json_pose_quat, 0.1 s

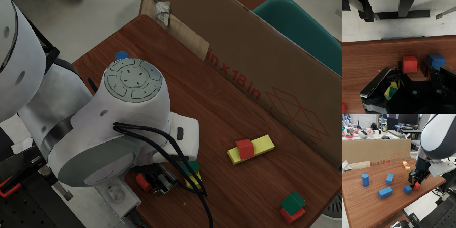R 478 -3 23, 0 0 -100, -1 100 0, 49. Camera 328 -243 792, 31 36 -88, 75 -66 0
{"arm": {"position": [0.478, -0.003, 0.023], "rotation": [0.000, 0.003, -1.000, 0.000], "gripper": 0.049}}

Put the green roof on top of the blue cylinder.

{"arm": {"position": [0.468, -0.004, 0.047], "rotation": [0.001, 0.003, -1.000, 0.001]}}
